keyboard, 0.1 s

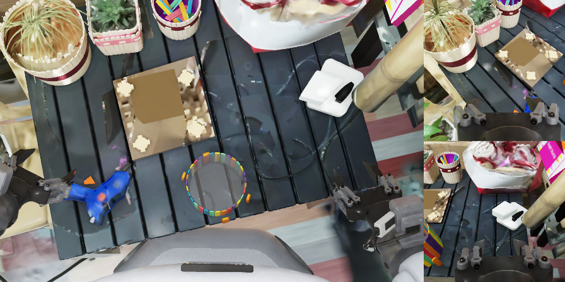R 238 1052 144, -17 74 65, 96 -2 28, 53. L -278 1070 160, 23 84 49, 90 1 -44, 81. Camera 1240, 0 98 18, 100 0 0

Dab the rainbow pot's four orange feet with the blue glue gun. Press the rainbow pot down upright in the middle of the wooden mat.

R> a15 f3 s3 k1 x8 L> d6 f8 s3 e1 x1
